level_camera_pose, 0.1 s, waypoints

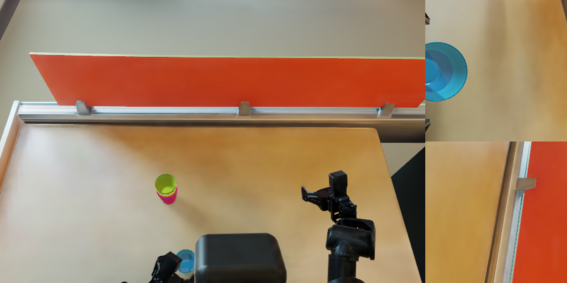R 391 1163 499, -22 56 80, 96 -2 28, 107. L -77 1230 225, 40 71 58, 82 0 -57, 95. Camera 1337, 2 87 49, 100 -2 0
R598791375478556580596498528107 L481807306540571558582500443095

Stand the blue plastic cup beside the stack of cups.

L484812311539571559583500445096
